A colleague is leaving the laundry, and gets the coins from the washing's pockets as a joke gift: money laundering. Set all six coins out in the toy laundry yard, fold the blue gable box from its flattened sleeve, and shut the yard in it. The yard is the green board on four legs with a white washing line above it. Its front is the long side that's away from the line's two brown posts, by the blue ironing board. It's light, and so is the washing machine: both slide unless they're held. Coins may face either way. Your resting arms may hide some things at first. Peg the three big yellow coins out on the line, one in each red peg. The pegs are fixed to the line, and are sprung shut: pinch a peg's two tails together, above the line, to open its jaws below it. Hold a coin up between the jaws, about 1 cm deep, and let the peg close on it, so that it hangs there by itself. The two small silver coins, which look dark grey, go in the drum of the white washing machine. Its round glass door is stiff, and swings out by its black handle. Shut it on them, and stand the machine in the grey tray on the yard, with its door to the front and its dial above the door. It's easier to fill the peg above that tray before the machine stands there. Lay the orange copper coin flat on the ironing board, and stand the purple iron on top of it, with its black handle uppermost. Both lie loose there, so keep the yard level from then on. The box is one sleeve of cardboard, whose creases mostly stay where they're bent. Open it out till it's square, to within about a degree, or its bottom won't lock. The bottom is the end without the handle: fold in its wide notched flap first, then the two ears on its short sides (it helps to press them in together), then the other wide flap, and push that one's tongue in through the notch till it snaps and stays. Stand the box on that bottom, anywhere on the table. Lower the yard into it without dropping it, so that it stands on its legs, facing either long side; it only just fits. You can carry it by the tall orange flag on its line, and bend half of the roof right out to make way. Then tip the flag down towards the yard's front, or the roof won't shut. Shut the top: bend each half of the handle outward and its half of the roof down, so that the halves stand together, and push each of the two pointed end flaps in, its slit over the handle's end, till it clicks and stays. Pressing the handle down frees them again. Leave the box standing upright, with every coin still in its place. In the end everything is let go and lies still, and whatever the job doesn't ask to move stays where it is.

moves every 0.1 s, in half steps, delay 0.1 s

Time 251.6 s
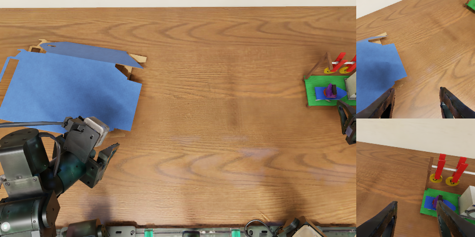C571 R597663317476541588596499527043 L461654291545561565583499444050

R441518501495488503500
R436522504493488503500
R420522505492484502500
R449520504492492502500
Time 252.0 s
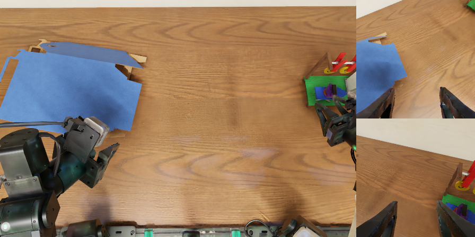C571 R584664317465540585592499539043 L461654291545561565583499444050

R451520508494494501500
R442524512492492502500
R426526513492488502500
R452522512492496502500
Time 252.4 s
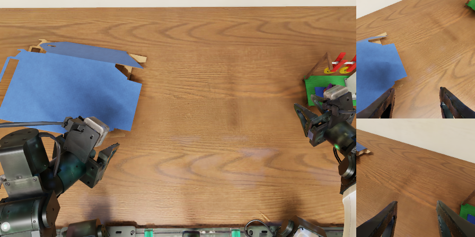C571 R572666317456540580587498549043 L461654291545561565583499444050

R454524515492496502500
R446526521492494502500
R430530524490488502500
R455534521487496502500
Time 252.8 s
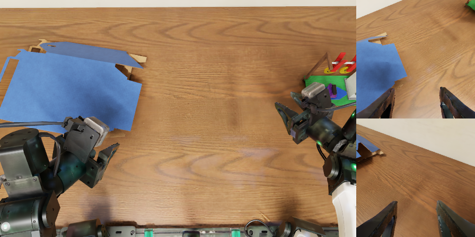C571 R560666319448539576582497557043 L461654291545561565583499444050

R457536527487496502500
R447536534491494500500
R434540538489488501500
R455534530488494499500
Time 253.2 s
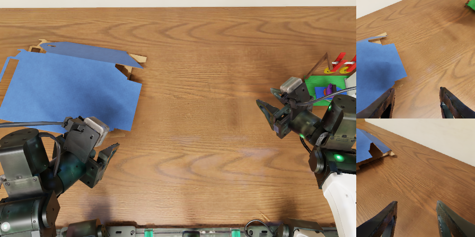C571 R550669322441539570576498565043 L461654291545561565583499444050

R458530538490496498500
R449518551497492499500
R435518559497488499500
R455512550497494499500
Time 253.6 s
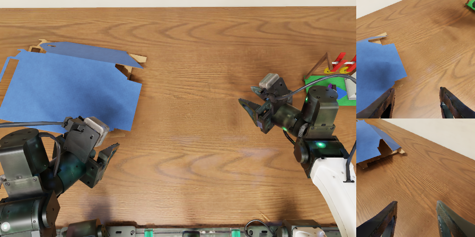C571 R540674326434542563569501572043 L461654291545561565583499444050

R456510552499494498500
R449510562502490499500
R437516568500486500500
R452516554499492498500
